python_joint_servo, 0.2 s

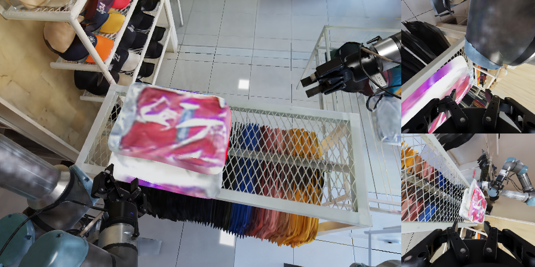R joints 83 -71 98 -82 -37 -45, 515 -193 213, -25 83 -49, -20 45 87, 70. L joints -30 -106 134 -58 -59 -101, 195 278 202, 82 39 -42, 15 57 81, 77. Camera 59 1 782, 43 14 -89, 16 -98 -8
right.servo_j([1.451, -1.236, 1.708, -1.432, -0.647, -0.784])
right.gripper.move(0.070)
left.servo_j([-0.528, -1.855, 2.346, -1.007, -1.035, -1.760])
left.gripper.move(0.077)

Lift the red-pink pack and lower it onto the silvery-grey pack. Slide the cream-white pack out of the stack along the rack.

right.servo_j([1.589, -0.858, 1.388, -1.048, -0.485, -1.124])
right.gripper.move(0.067)
left.servo_j([-0.680, -1.419, 2.347, -1.138, -1.073, -1.707])
left.gripper.move(0.078)
